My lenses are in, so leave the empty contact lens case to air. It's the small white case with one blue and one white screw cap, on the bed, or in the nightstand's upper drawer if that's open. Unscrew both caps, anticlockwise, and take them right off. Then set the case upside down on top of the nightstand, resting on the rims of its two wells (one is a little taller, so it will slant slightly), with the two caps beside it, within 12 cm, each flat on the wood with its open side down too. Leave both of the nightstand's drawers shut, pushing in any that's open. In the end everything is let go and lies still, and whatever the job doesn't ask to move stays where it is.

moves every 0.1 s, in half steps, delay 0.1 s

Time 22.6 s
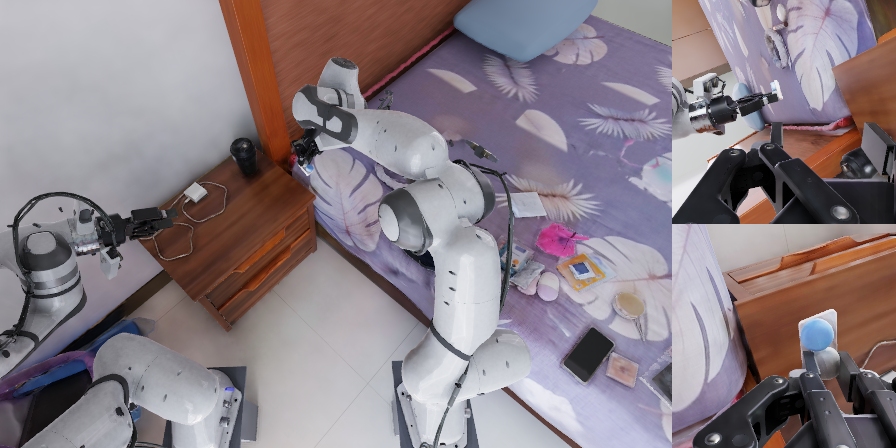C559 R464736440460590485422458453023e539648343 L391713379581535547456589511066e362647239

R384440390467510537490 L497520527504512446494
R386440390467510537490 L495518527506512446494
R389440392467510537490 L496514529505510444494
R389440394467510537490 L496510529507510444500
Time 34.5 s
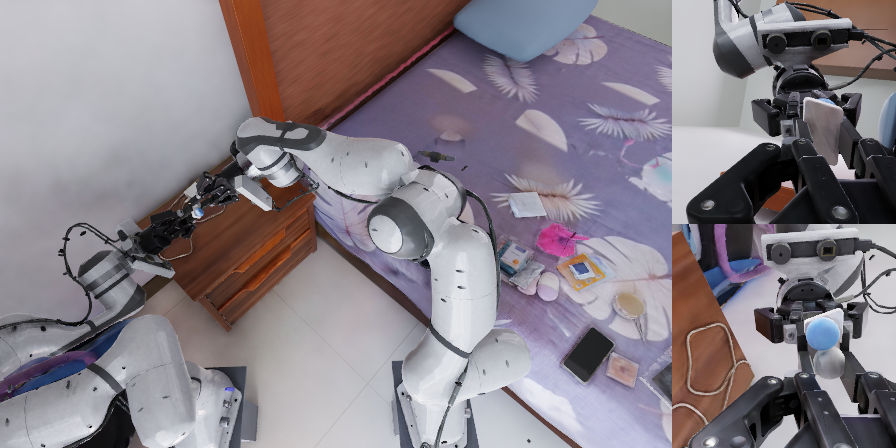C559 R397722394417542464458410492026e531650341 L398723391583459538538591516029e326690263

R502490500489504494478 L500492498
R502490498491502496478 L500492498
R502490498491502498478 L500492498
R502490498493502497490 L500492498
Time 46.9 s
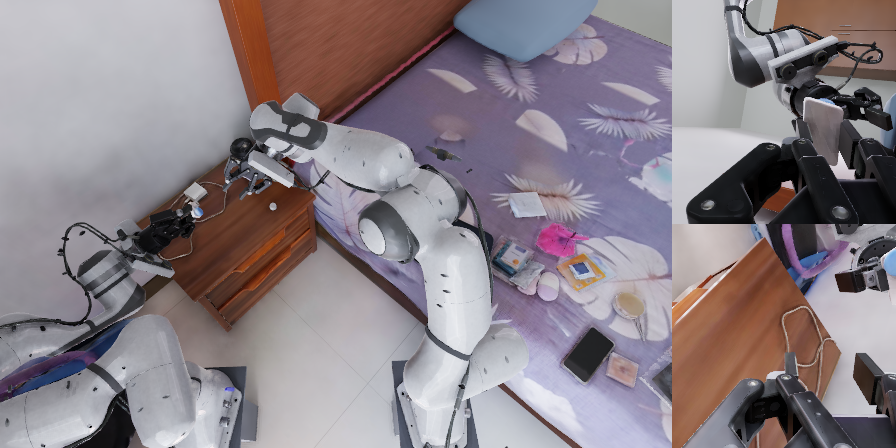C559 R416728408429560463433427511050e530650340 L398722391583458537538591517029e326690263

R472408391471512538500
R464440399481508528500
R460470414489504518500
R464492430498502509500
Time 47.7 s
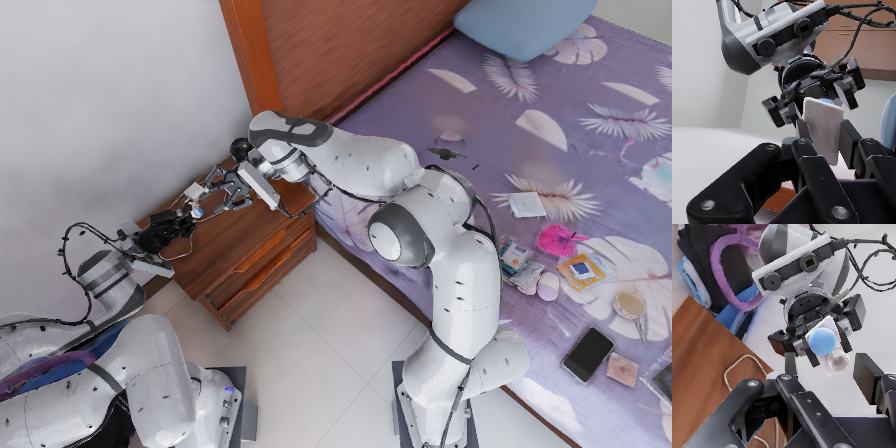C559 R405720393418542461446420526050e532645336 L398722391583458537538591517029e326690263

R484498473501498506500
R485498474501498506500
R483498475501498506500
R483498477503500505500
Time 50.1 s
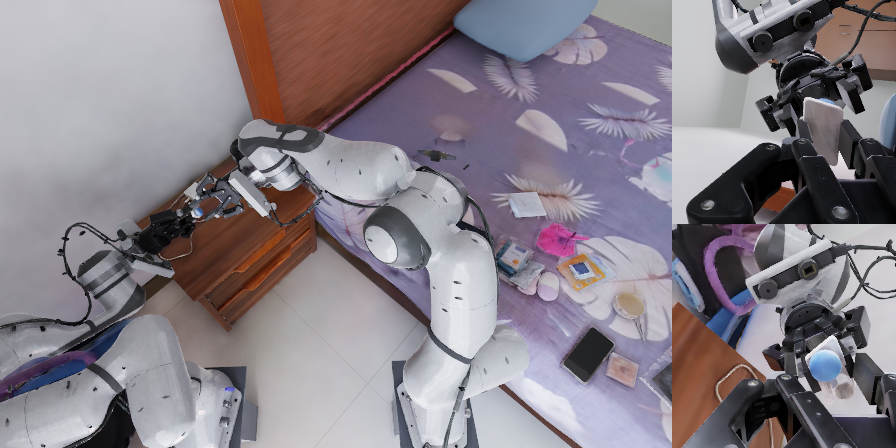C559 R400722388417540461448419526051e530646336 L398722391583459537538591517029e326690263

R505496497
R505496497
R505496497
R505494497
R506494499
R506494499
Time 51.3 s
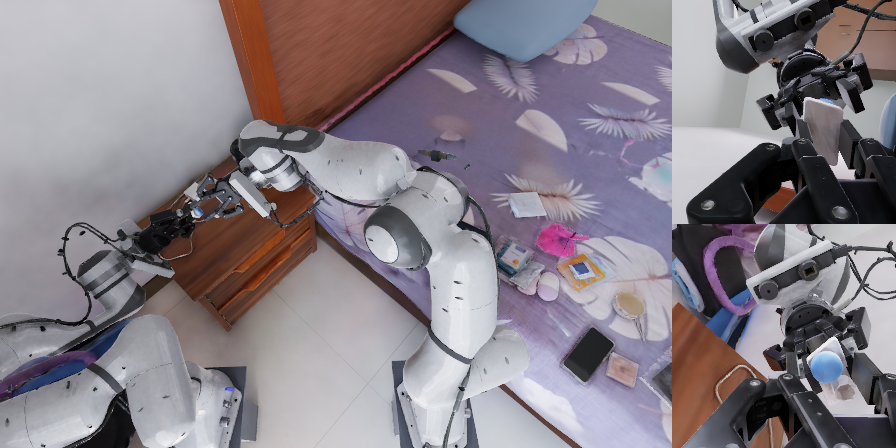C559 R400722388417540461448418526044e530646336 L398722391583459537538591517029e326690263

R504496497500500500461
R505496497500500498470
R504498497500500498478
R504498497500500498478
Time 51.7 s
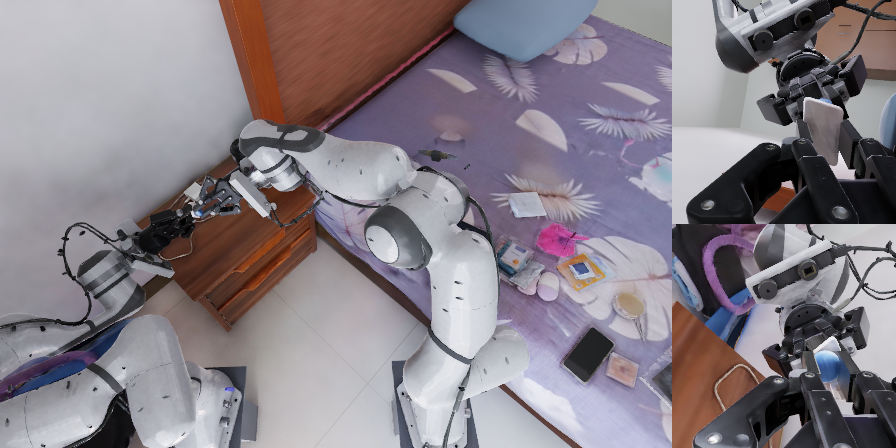C559 R400722388417540462449418526022e530645336 L398722391583459537538591517029e326690263

R504498497500500498478
R504498497
R504498497
R504498497
R504498497
R504498497531484514490
R504500497565468530490
R504502497592454541490
R502502500604448549490
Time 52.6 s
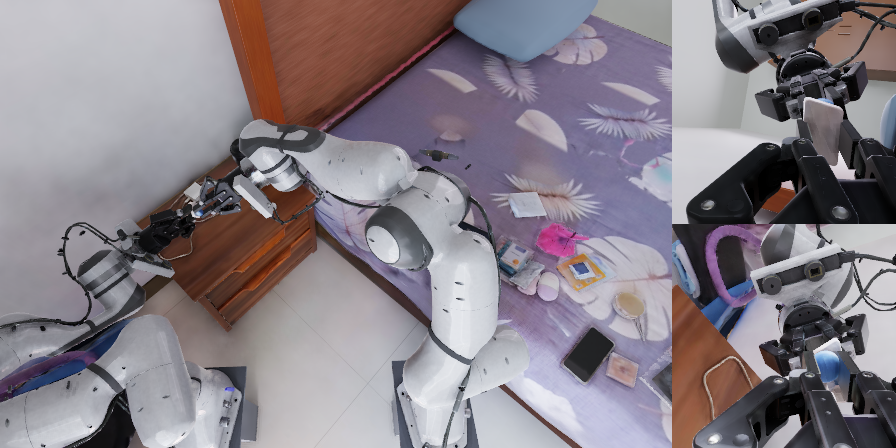C559 R400722388417540462454412507022e530645336 L398722391583458537538591517029e326690263

R502504500610446549490
R502504502612444551490 L498504502
R500504502612442551490 L498504502
R500504502612442551490 L496504503
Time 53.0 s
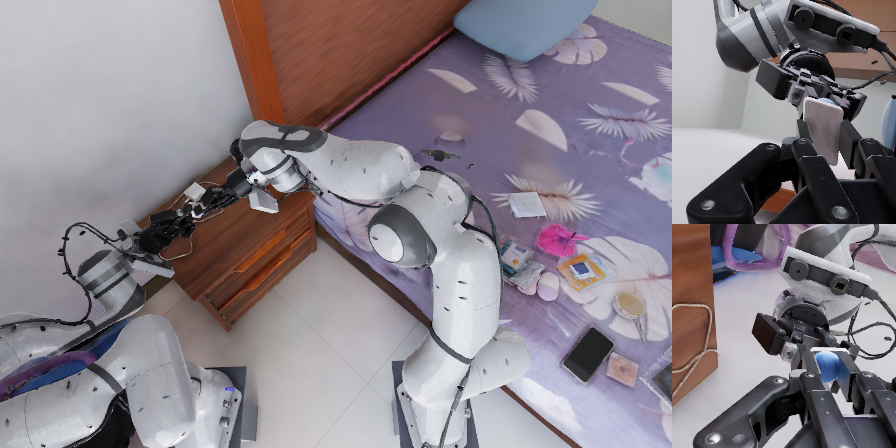C559 R400722388417541462486419443022e532645336 L398722390583458537538591517029e326690263

R503502504581458537490 L496504503
R507500507547474523490 L495504503
R510498508523486512490 L495504505
R512498508511490506490 L495504503
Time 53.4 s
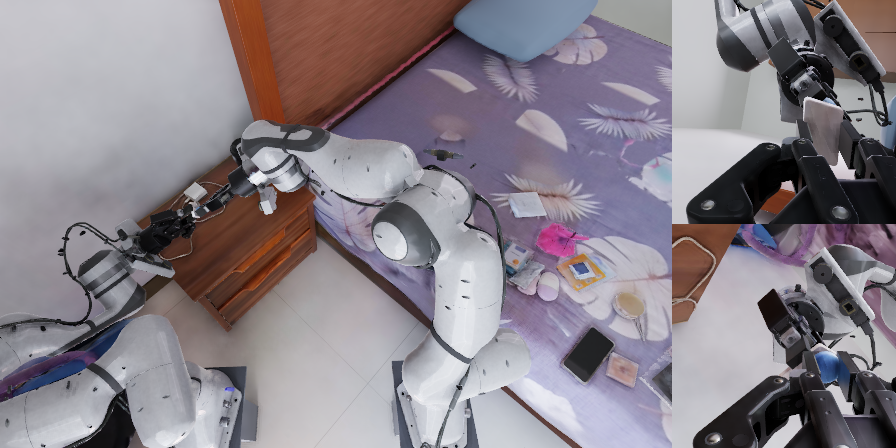C559 R401721388417541463506440421022e533645336 L398722390583458536538591517029e326690263

R514496507507492505490 L496504503
R511498506505494503490 L496504503
R511498504505494503490 L498504502
R508498500502494502490 L498504502
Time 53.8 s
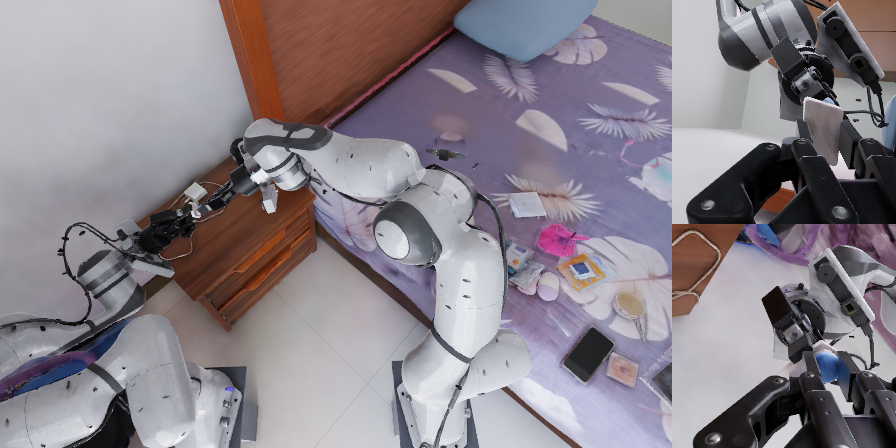C559 R402721390416541463507442419022e534644337 L398722391583458537538591517029e326690263

R505498497502492502490 L498504502
R504498497502492502490 L498504502
R504496497502492502490 L498504502
R504496497502494502490 L498504502
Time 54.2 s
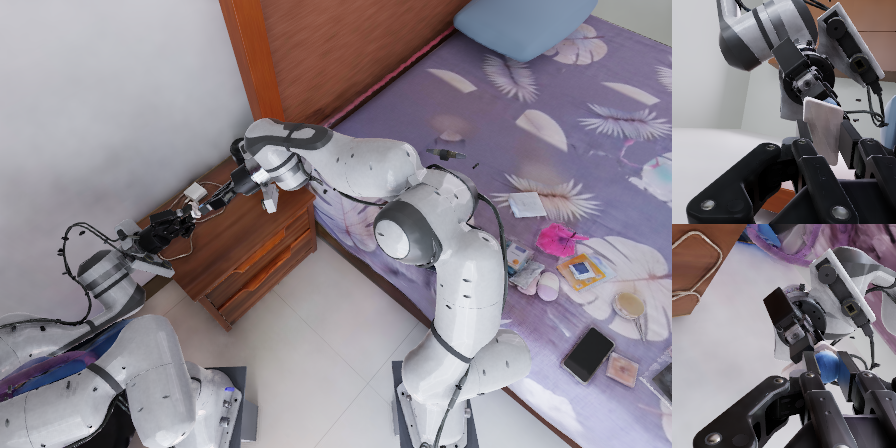C559 R403721390416541463507442419022e534644337 L398722391583458537538591517029e326690263

R504496497502494502490 L498504502
R504496497502494502490
R504496497502494502490
R504496497502494502490
R504496497500494502490
R504496499
hold
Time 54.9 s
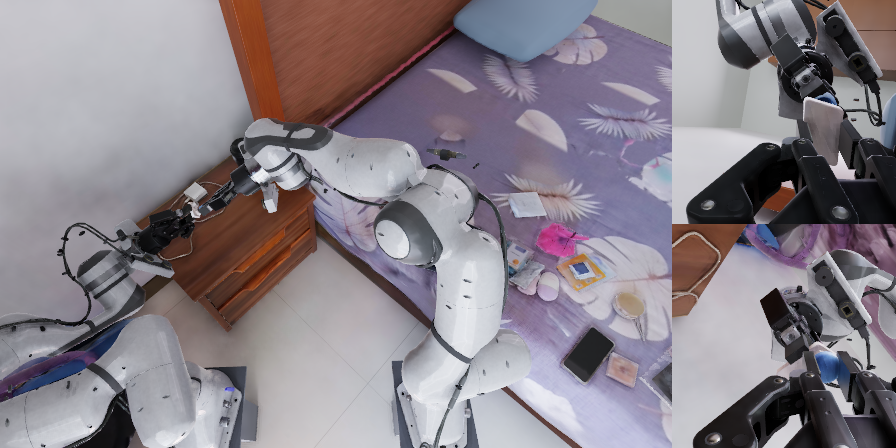C559 R403721389417541462509443418022e534644337 L398722391583458537538591517029e326690263

hold
hold
R496498503
R496498503
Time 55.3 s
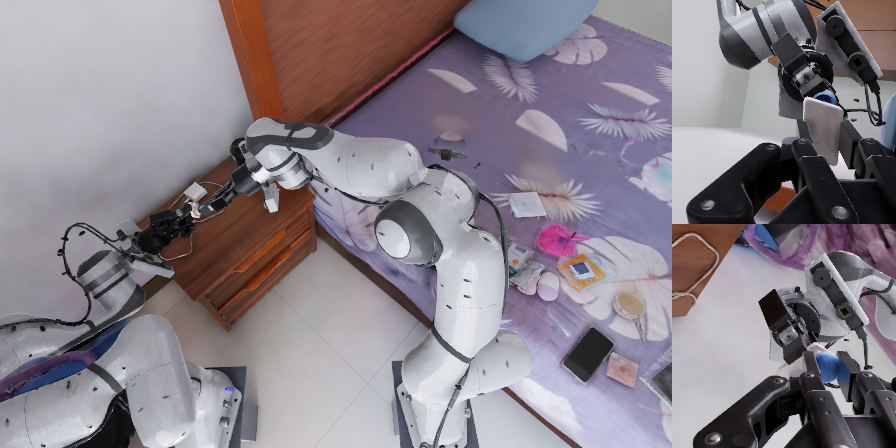C559 R404721389417541461510443419022e534644337 L398722391583458537538591517029e326690263

R497498505
R497500505
R497500505
R495500505
R524486518
R551472531
R567488548504506489490
R573508559506510476490
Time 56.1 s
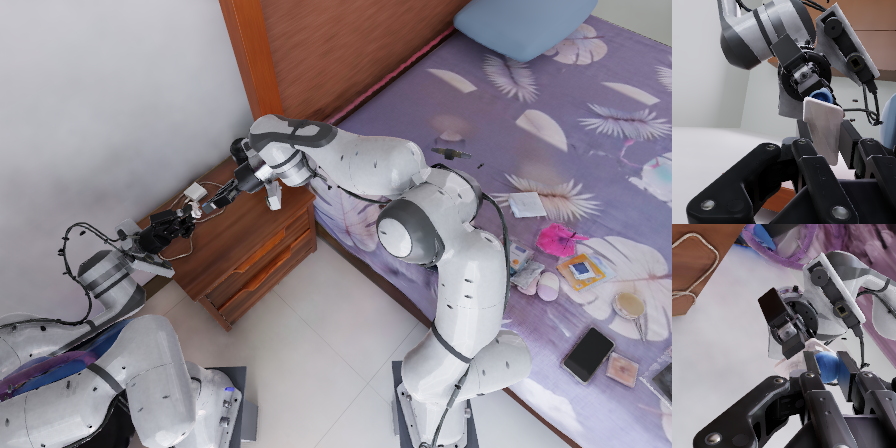C559 R407719391417541461510443418022e536644337 L398722391583458537538591517029e326690263

R555542552507516462490
R537564542505520454490
R518578539506524450490 L496502499496500513490
R509584543508526447490 L491504498491500526490
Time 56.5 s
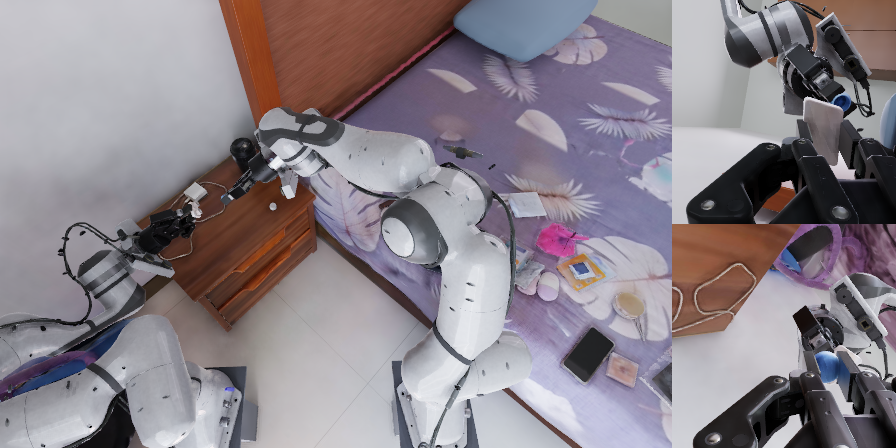C559 R417724399423555466498446416022e537642336 L398722391583459537538591517029e326690263

R505584548508528447490 L485506497484500544490
R505582554510528449490 L480506492479500557490
R504580560511528451490 L478512484475502568490
R501582565511528451490 L483520477470502575490
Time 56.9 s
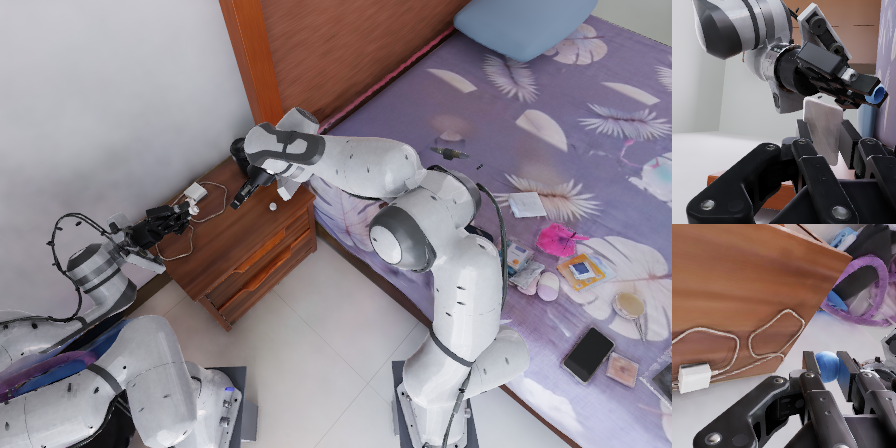C559 R421736404438575476476453415022e532643334 L395722394588473540523596514029e328683262

R497588566511530453490 L488530472467502578490
R493590569511530453490 L490538469465502580490
R489592567511528455490 L490546469463500581490
R487592568511528455490 L488550470463500579490
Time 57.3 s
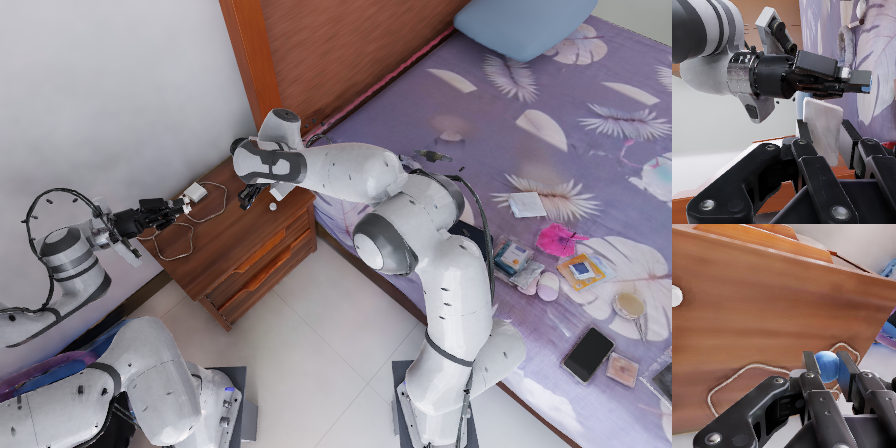C559 R426749411461591487455468417022e524648335 L390721394590512541485599504029e339660260

R487592566511526455490 L484554469463498579490
R490592563509526453490 L480556469462498577490
R489588559509524455490 L476558470462496577490
R489584557510522459490 L472560471462496577490
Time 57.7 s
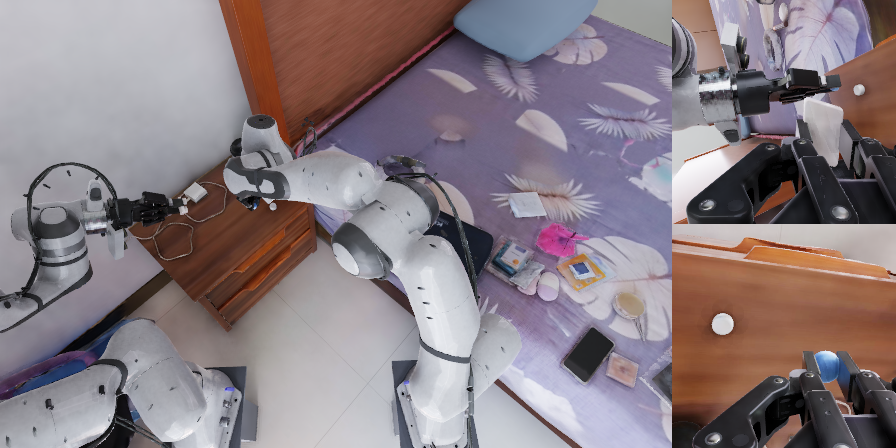C559 R428760417479598494442482421022e516655336 L388722393581544539455589494029e353644260

R483582550509520465490 L470562471464496575490
R482582542509516472490 L468562472464494575490
R478578533506512480490 L466560474465494570490
R476574525505510487490 L466556474466494566490
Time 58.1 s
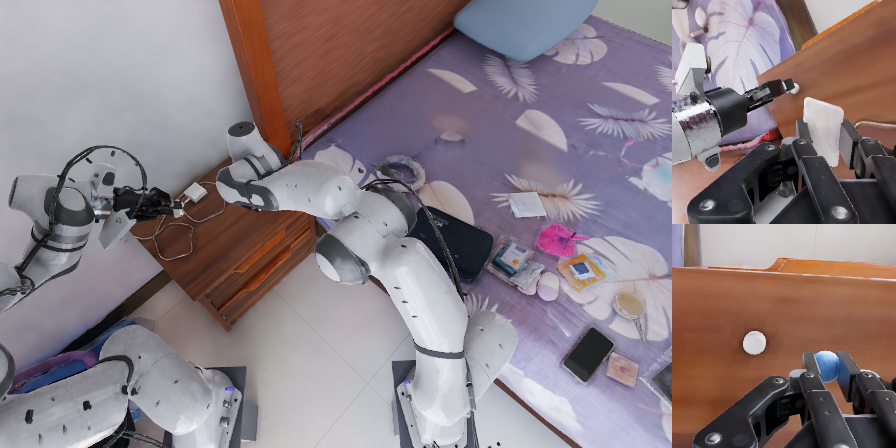C559 R430770423496600497434495425022e508666339 L385724392559574532426565484029e369632262

R477566517505506493490 L469552476470494555490
R478558513505506497490 L471550477475492548490
R477550509505504497490 L475544478480492535490
R477546509506504499490 L478540480483494528490
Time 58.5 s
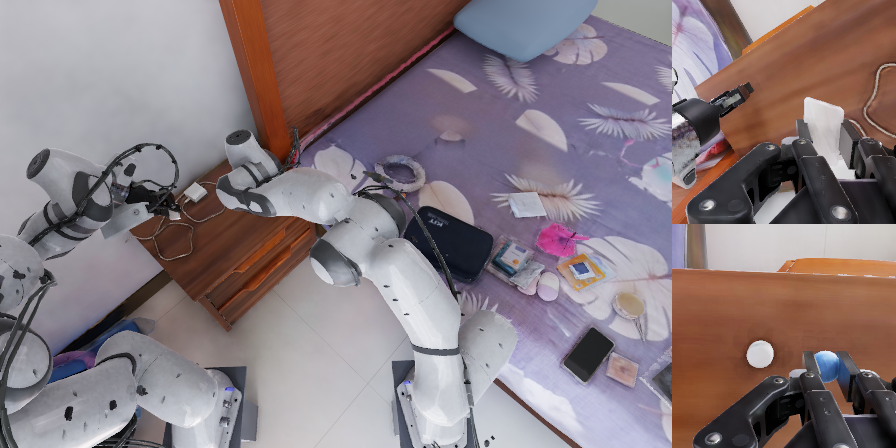C559 R430780424500600497433498426022e505674341 L381726391533592524410538478029e380627265

R475542509506504501490 L482538479486494521490
R473540509506504501490 L482538479487494517490
R473538509506504501490 L486536480488494513490
R471538510509504502490 L488536480489494508490
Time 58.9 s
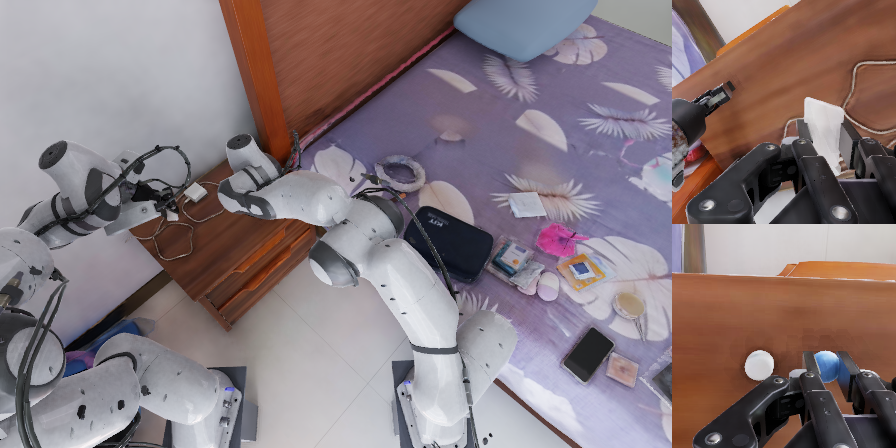C559 R430783424501600496433498426022e504677341 L380727391525594521407530476029e383625266

R471536510509504502490 L490534482491494504490
R471534510509504502490 L492534481493494504490
R473526509507504503490 L492532481492496502490
R473520509507504503490 L492532481492496502490
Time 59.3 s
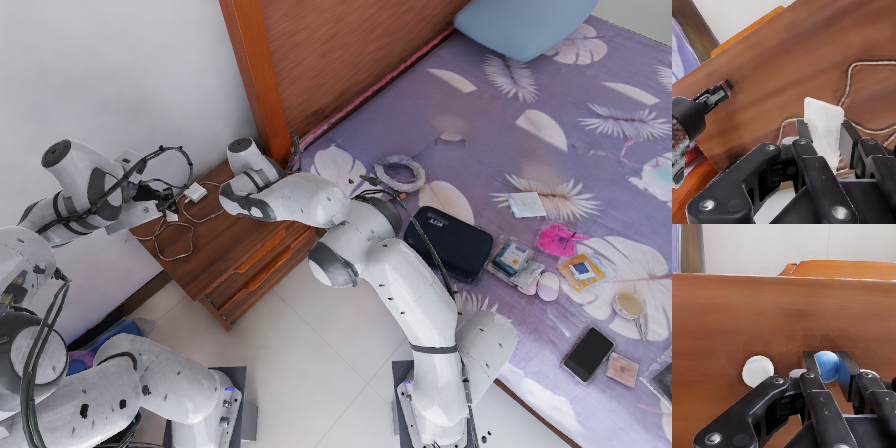C559 R430787424501600497432498426022e504679342 L380727391523595521407528476029e384625267

R471516510509504502490 L494532481492496502490
R473514509507504503490 L494532481492496502490
R473514509507504503490 L494532481492496502490
R473516509507504503490 L494532481492496502490
R475516507507504503490 L494532481492496502490
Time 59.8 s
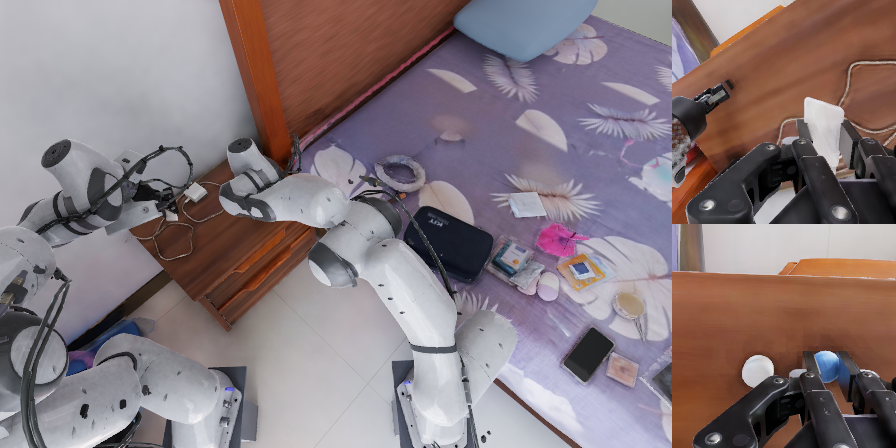C559 R430787424501600497432498426022e504679342 L380728391523595520407528476029e384625267

R475516507507504503490 L495530483492496502490
R475516507507504503490 L498520490
R475516507507504503490 L499510496
R475516507507504503490
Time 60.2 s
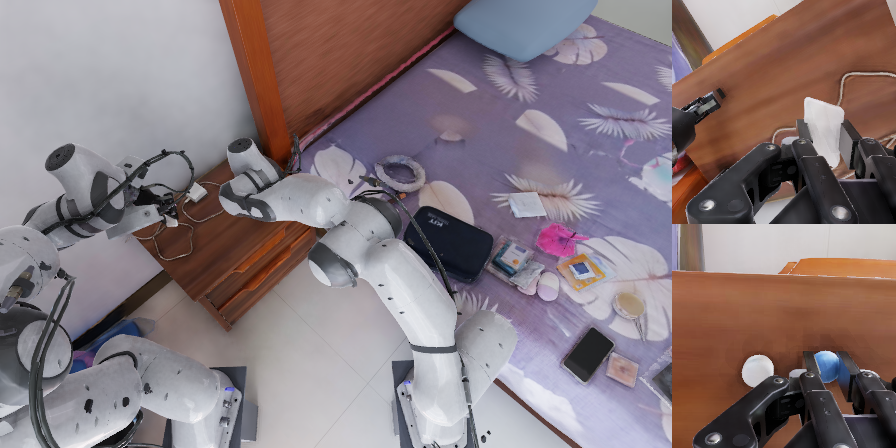C559 R430787424501600497432498426022e504680342 L379731388522596517407526474029e385625268

R475516507507504503490
R477514507506502501490
R482512504
R491506504
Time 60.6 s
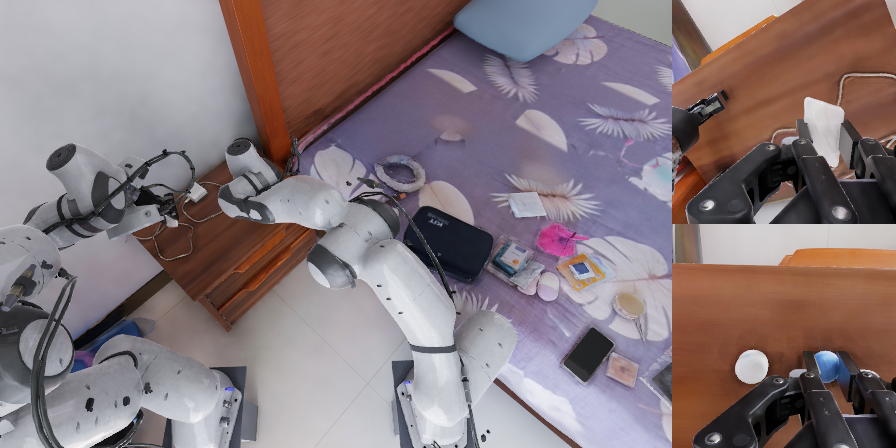C559 R427788425500600499432499427022e503681342 L379731388522596517407526473029e385625268

R496506503
R501506504
R501506504
R501506504
R501506504
R502506502
R502506502
R502506502
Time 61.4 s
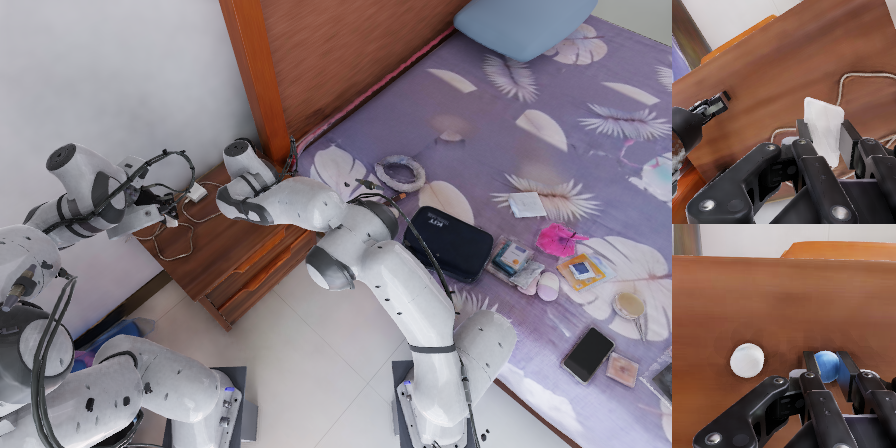C559 R427788425500600499432500427022e502682342 L379731389522596517407526473029e385625268

R502506502
R502506502
R502506502500500500520
R502506502500500500520
R502506502500500500520
R500506500500500500513
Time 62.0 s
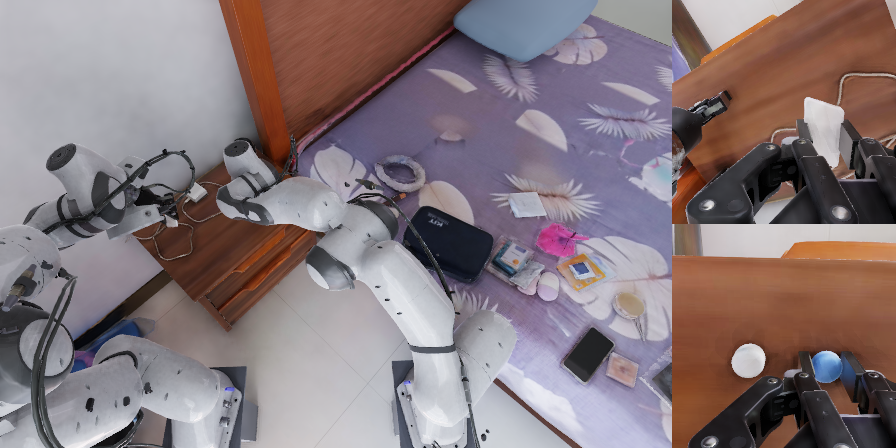C559 R427788425500600500432500427033e502682342 L379731389522596517407526473029e385625268

R498504498500500500505
R498502498
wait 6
R500490498
R500476498
R500452498
R502426500
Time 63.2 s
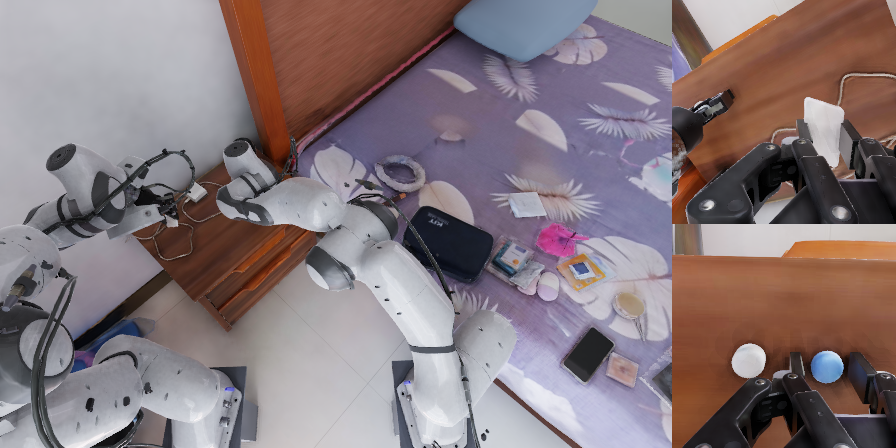C559 R427788426500600500431500427043e502682341 L379731389522596517407526473029e385625268

R518394500
R537366501
R582376504495500497511
R626396508495500495511
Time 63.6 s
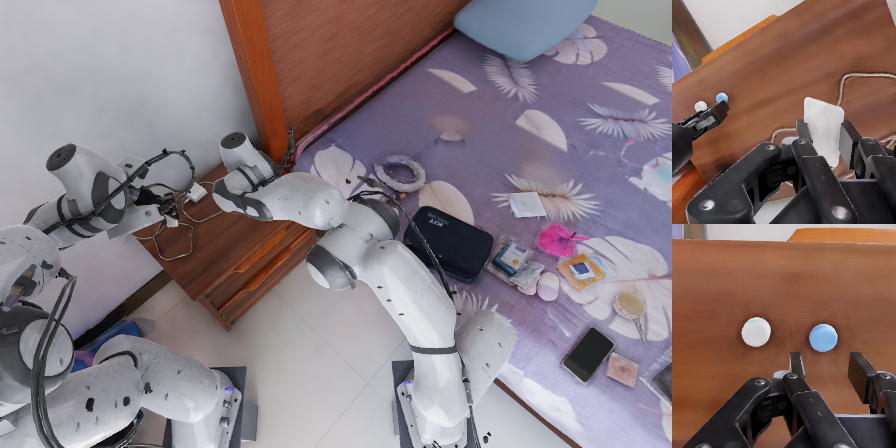C559 R425778429498600503431501427044e504678341 L379731389522596517407526473029e385625268

R661424509493498495518
R677444506491496496510
R676450504491494498518 L514514520500500502490
R667452501494494501510 L528528539499500504490
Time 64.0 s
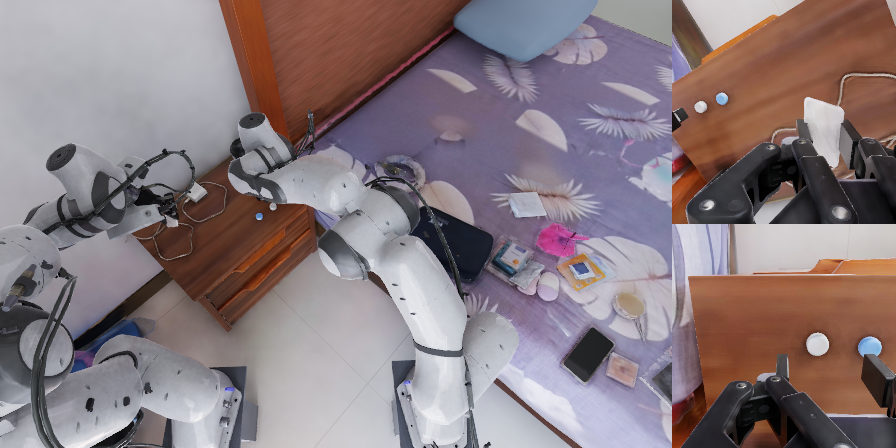C559 R444769435501600502429502429063e511666341 L379731389522596518407526473029e386624269

R659450499496494501517 L548552568497500507490
R650450495496494503509 L565570591496502511490
R629454491496494503513 L572582608493502514490
R607458487496492503505 L571586620491502518490
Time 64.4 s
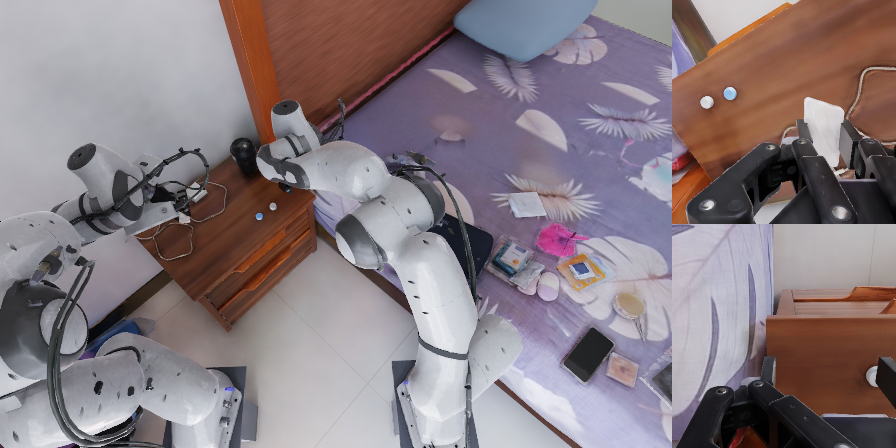C559 R466764440502600501429502430081e520658342 L386737396521596519408526472029e389623278

R580464482498492502506 L568586627491502518490
R561470480499492504500 L565586632492504520490
R546474476499494504500 L563584630494504520490
R538476478499494504500 L561584631494504520490
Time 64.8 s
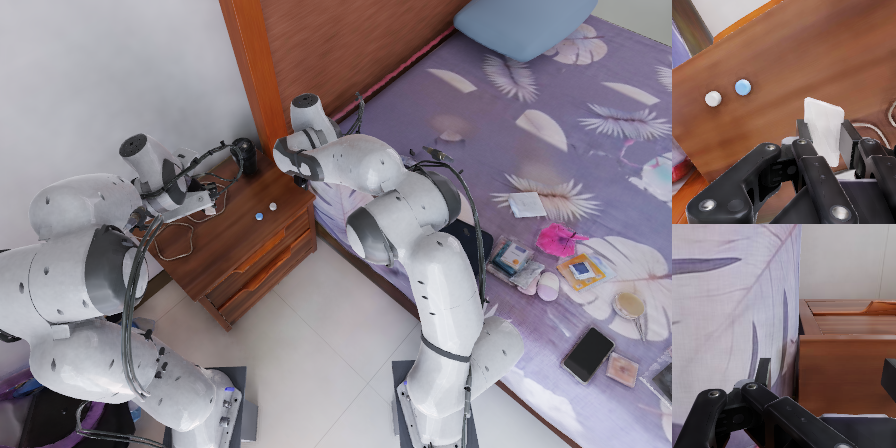C559 R477762442502600501429502429087e525653341 L399749410516597516407520471029e402624301

R530478478496494503500 L558576625495504517490
R522478477496494503500 L556570619497504515490
R516480476496494503500 L550562608496502513490
R514480477496494503500 L546554599498502511490
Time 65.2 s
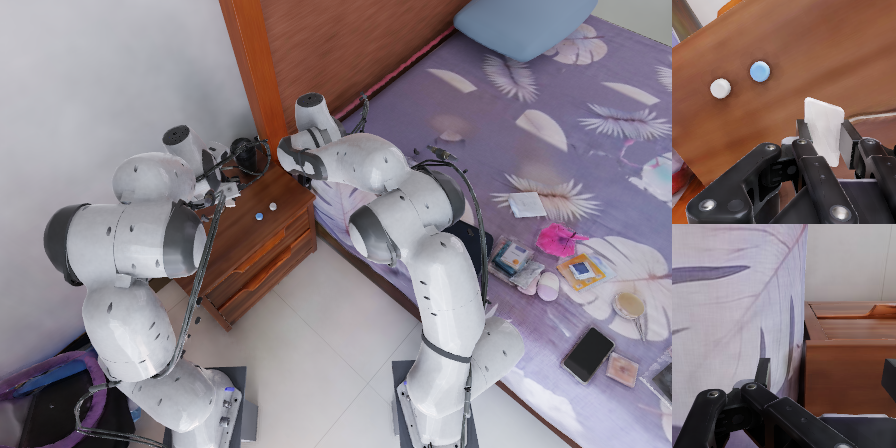C559 R479761442502600501429502429087e526652340 L408761425509599513405513472029e416632319

R514480477496494503500 L537552582498500509490
R514480477496494503500 L528552570497500507490
R514480477496494503500 L519552553
R514480477496494503500 L510550541
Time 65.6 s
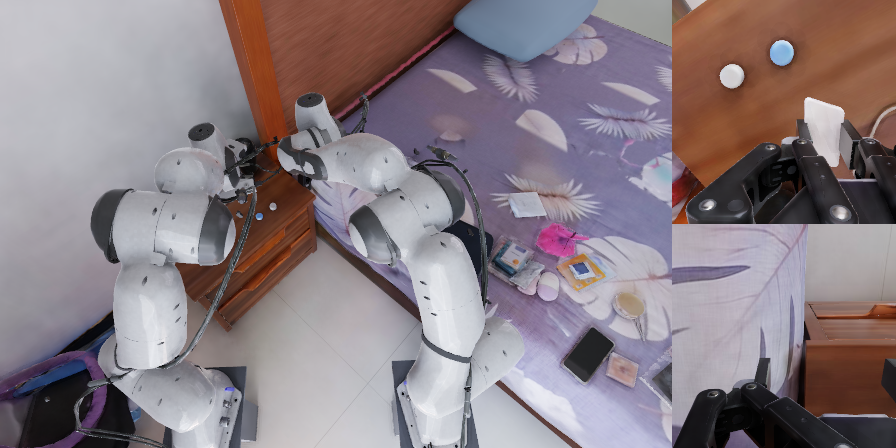C559 R480761442502600501430502429087e526651340 L414771435505599512404508473029e424641330

R514482477496494503500 L504546532
R510486480 L501540526
R505492485 L503532524
R500498488 L502528522
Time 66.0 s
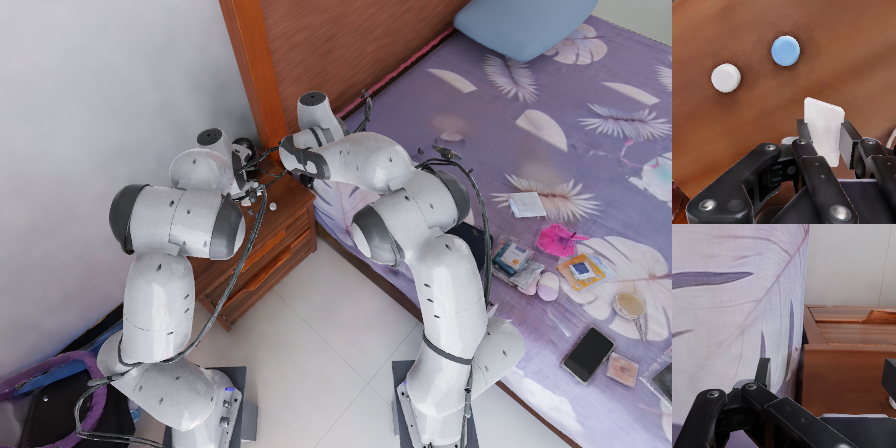C559 R481759441502600501431502427087e527649339 L415779436504599510404507471029e426646335

R498502492 L504522522
R497504495 L504520520
R497502495 L504516520
R495502495 L504514520
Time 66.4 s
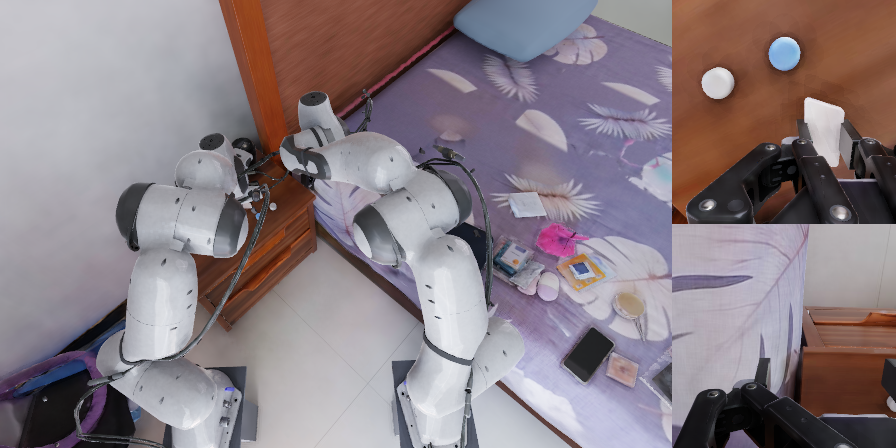C559 R482759440502600500432501427087e528649338 L414783436504599510405507471029e426648337

R495502497 L504512520
R495502497 L504510520
R495502497 L504504520
R495502497 L504500520
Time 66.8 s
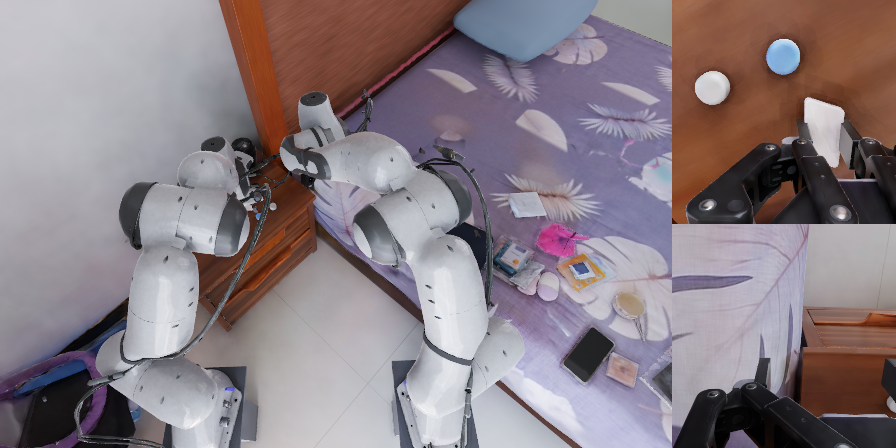C559 R482759440502600500432501427087e528649338 L414786436504599511405507471029e427650339

R495502497 L504500520
R497502496 L504500520
L503500516
L503500514
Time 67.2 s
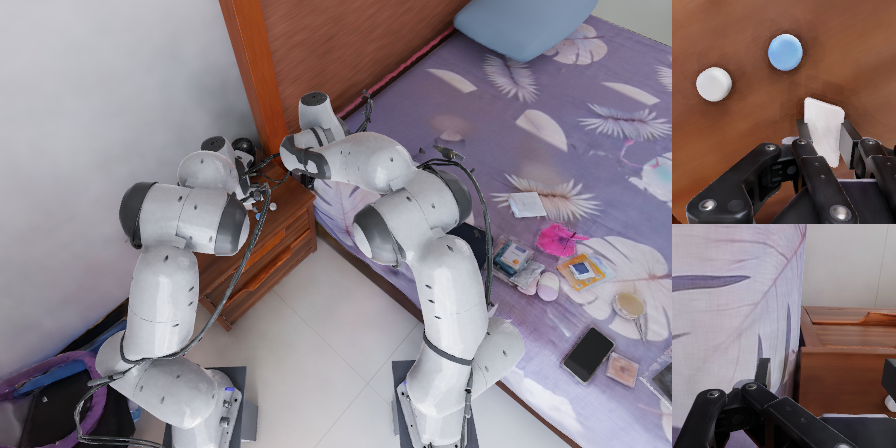C559 R481759439501600500432500427087e528649338 L415786437504599511405507471029e426650339

L502500512
L502500510
L502500510
L502500510
L502500510
L502500510
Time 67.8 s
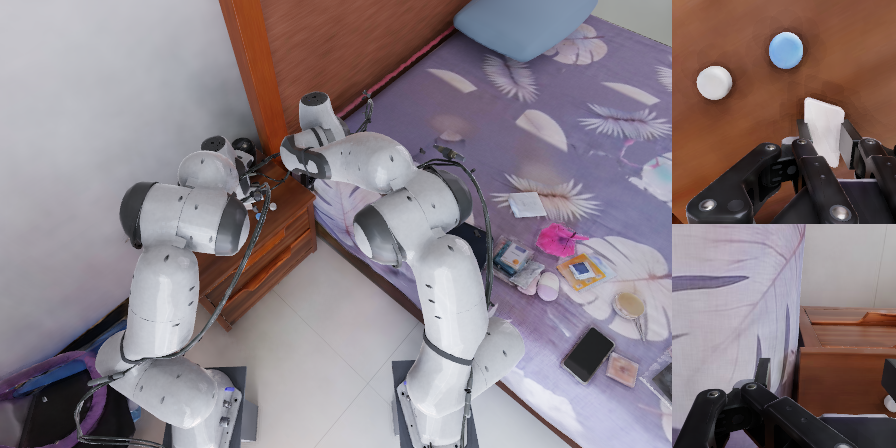C559 R481759439501600499432500427087e528649338 L415786438504599511404508471029e426650339

L502500510
L501500506
L503500504
hold
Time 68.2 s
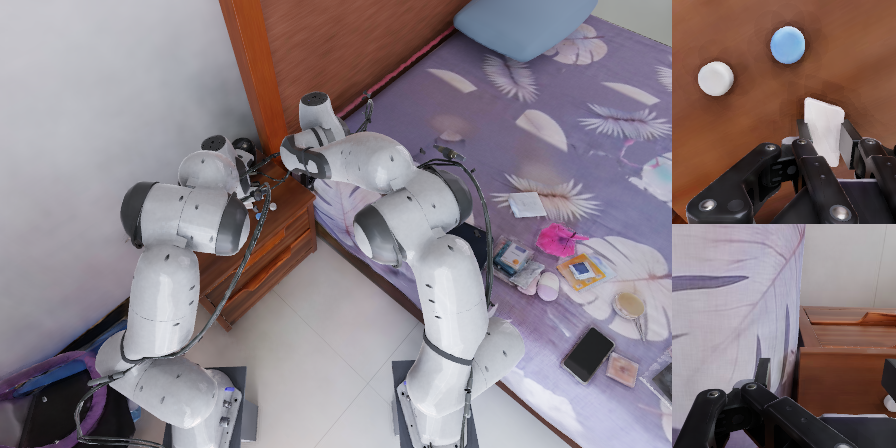C559 R481759439501600499432500427087e528649338 L415786439504599512404508472029e426651340

hold
L502500500500500500520
L502500500500500500520
L502500500500500500520
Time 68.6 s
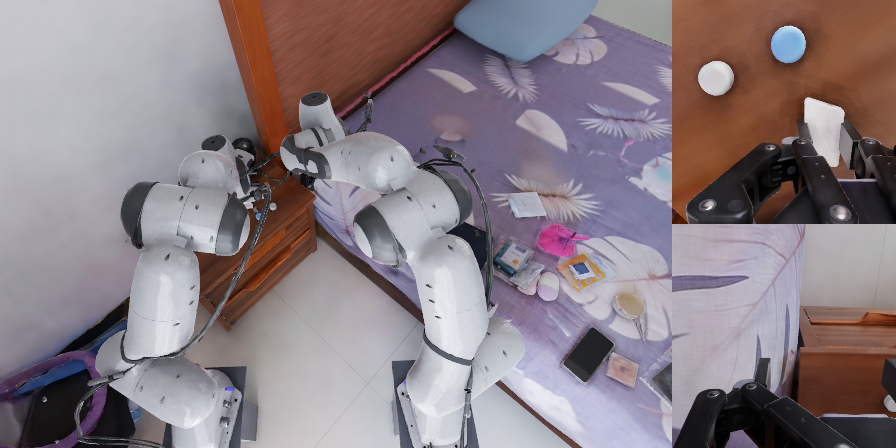C559 R481759439501600499432500427087e528649338 L415786439504599511404508472036e427651340

L500498500500500500513
L500494502
L500492502
L500492502
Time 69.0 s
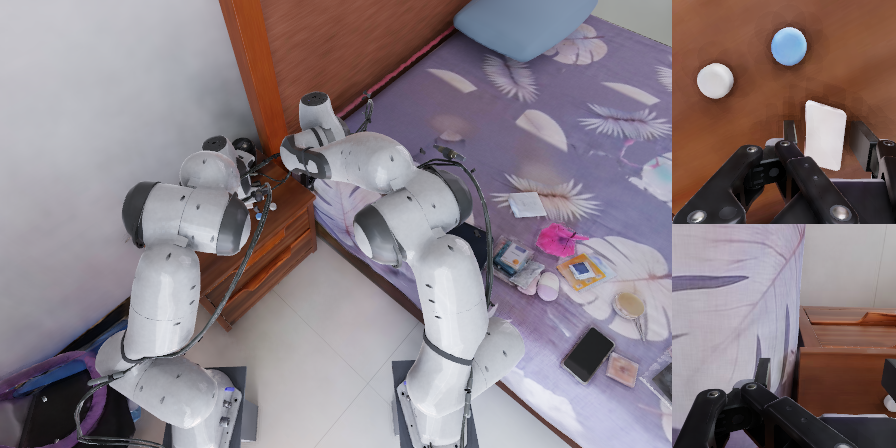C559 R481759439501600499432500427087e528649338 L415787439504599511404507472049e427651340

L500494500
L500494500
L500494498
L500494498
L500494498
L500484498
L500472498
L500452498
L497432495
L497402484498498500507
L496380470496498501507
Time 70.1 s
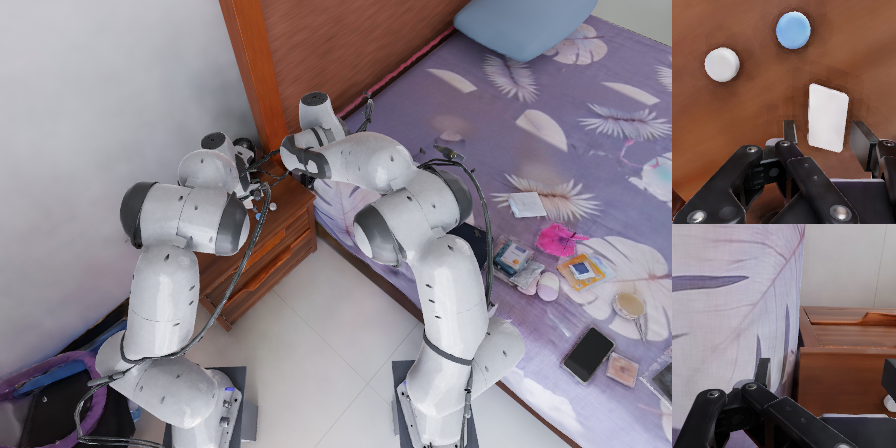C559 R481759439501600499432500427087e528649338 L415783441504599514404508473050e426650339

L495364446494498501520
L492360420494498499515
L490362400491498498530
L488366386491498498521
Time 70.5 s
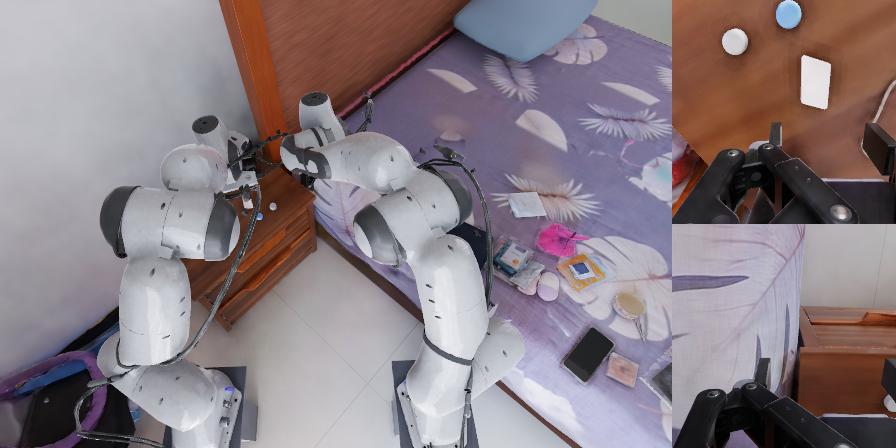C559 R481759439501600499432500427087e528649338 L413763440503599516404507474071e423640329

L493404402491496498518
L500442418491496496512
L506476436491496496500
L506498450492498500500
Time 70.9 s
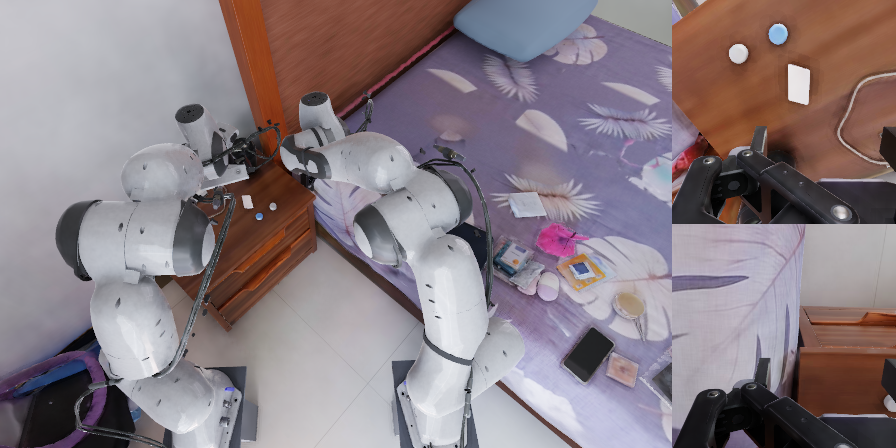C559 R481759439501600499432500427087e528649338 L411751434504599516404508473089e418632320

L504504458492498502500
L505502464492498502500
L504498467494498501500
L502496469494498501500
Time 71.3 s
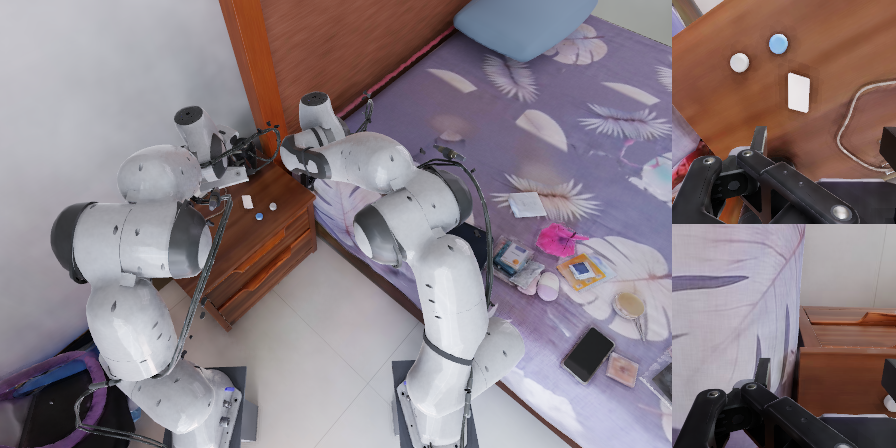C559 R481759439501600499432500427087e528649338 L412751432505599514404509473089e417632318

L500496469494496501500
L500496469494496501500
L500496469494498501500
L500496469494498501500
L500496469494498501500
L500496469494498501500
L500496469494498501500
L500496469494498501500
L502494471494498501500
L504494479
